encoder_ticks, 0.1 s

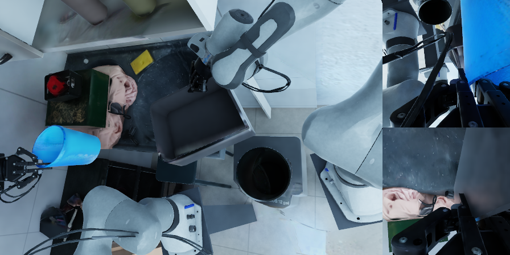R joints -47 54 72 -144 -20 176 -59, 404 94 139, -3 77 -64, -100 -2 3, 10. L joints -39 -76 67 -117 20 65 110, 215 549 371, -5 -72 -70, 96 -22 16, 10. Camera -75 -195 950, 36 34 -87, -20 -88 -43
1515,2666,2870,409,1820,4050,1374,10,1603,1180,2813,716,2278,2788,3298,10

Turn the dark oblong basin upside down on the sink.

1490,2652,2903,403,1828,4031,1388,0,1622,1165,2820,735,2291,2787,3314,0
